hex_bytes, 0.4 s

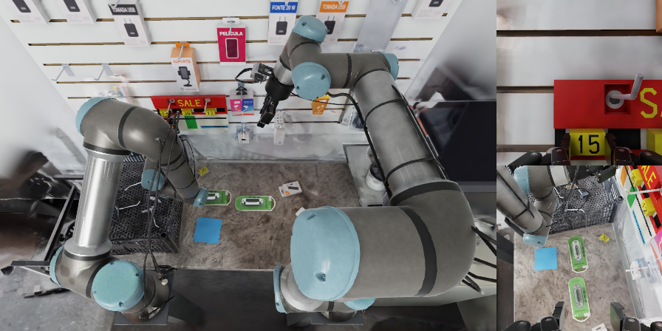R 43 627 597, -32 95 1, 17 5 98, 52. L -341 790 775, -1 -7 100, 100 -1 1, 38. Camera 1162, 0 83 55, 100 0 0

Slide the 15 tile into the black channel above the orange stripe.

8008008008008008006898047FA7FB80080080067E
